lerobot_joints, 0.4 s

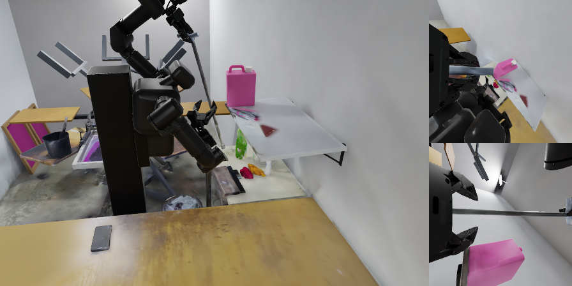R joints 138 -168 -85 -103 -7 -24 -45, 264 260 440, 43 71 55, 81 -57 11, 79. L joints -48 174 26 -100 85 77 -93, 169 197 795, 57 -1 -82, -53 -77 -35, 20. Camera -45 -1467 1060, 18 87 -46, 98 -20 0
{"right_j1.pos": 138.4, "right_j2.pos": -168.2, "right_j3.pos": -84.8, "right_j4.pos": -103.1, "right_j5.pos": -7.3, "right_j6.pos": -24.3, "right_j7.pos": -44.8, "right_grip.pos": 84, "left_j1.pos": -48.4, "left_j2.pos": 173.5, "left_j3.pos": 25.9, "left_j4.pos": -100.0, "left_j5.pos": 85.4, "left_j6.pos": 77.0, "left_j7.pos": -92.9, "left_grip.pos": 22}

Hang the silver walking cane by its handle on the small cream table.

{"right_j1.pos": 140.3, "right_j2.pos": -167.1, "right_j3.pos": -85.5, "right_j4.pos": -103.6, "right_j5.pos": -5.8, "right_j6.pos": -24.8, "right_j7.pos": -44.0, "right_grip.pos": 84, "left_j1.pos": -48.4, "left_j2.pos": 173.5, "left_j3.pos": 25.9, "left_j4.pos": -100.0, "left_j5.pos": 85.4, "left_j6.pos": 77.0, "left_j7.pos": -92.9, "left_grip.pos": 0}
